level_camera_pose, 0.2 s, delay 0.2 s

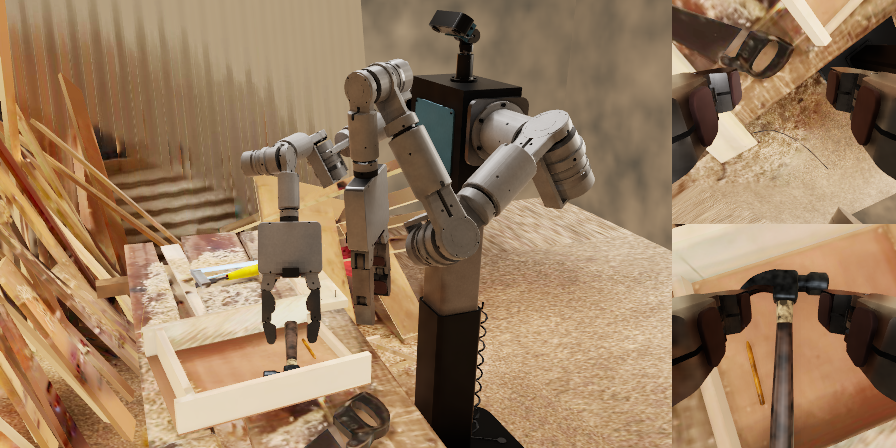R -105 823 1456, 3 86 -51, -100 -1 -6, 84. L 78 642 1278, 7 100 5, 36 -7 93, 102. Camera 908, 0 34 94, 100 0 0
R474706614503586449400499494084 L519661569507600505536493593102

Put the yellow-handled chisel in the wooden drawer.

R473702615503586449400500493089
